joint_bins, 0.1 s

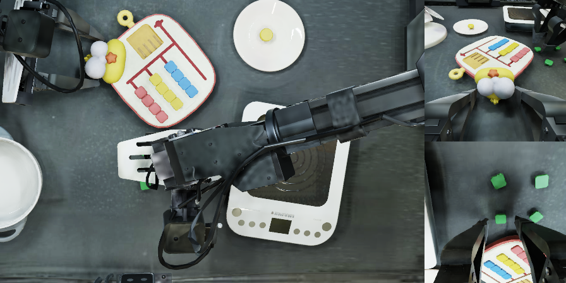R joints 17 25 6 0 58 -73, -127 -54 21, 0 0 -100, -2 100 0, 31. L joints 5 19 58 16 -49 -7, -10 58 18, -14 -87 -47, -99 14 5, 51. Camera -114 -1 884, 0 -11 -99, 0 -99 11

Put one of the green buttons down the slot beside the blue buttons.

128 128 128 128 128 128 127 128 128 128 128 128 128 58
